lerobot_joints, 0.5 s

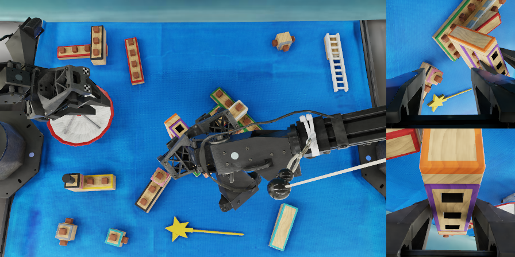R joints 8 18 1 -28 58 -110, 14 25 135, 38 31 -87, -65 76 -1, 31. L joints 14 -41 53 -1 37 -85, 60 193 196, 15 -64 -76, 11 -75 65, 43. Camera -174 -5 791, 30 2 -95, 2 -100 -2
{"right_j1.pos": 8.0, "right_j2.pos": 17.8, "right_j3.pos": 1.3, "right_j4.pos": -28.0, "right_j5.pos": 58.3, "right_j6.pos": -110.3, "right_grip.pos": 44, "left_j1.pos": 14.1, "left_j2.pos": -40.5, "left_j3.pos": 52.6, "left_j4.pos": -1.5, "left_j5.pos": 37.2, "left_j6.pos": -85.1, "left_grip.pos": 61}

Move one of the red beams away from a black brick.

{"right_j1.pos": 8.7, "right_j2.pos": 18.5, "right_j3.pos": 2.8, "right_j4.pos": -29.4, "right_j5.pos": 55.0, "right_j6.pos": -109.3, "right_grip.pos": 0, "left_j1.pos": 14.1, "left_j2.pos": -40.5, "left_j3.pos": 52.6, "left_j4.pos": -1.5, "left_j5.pos": 37.2, "left_j6.pos": -85.1, "left_grip.pos": 63}
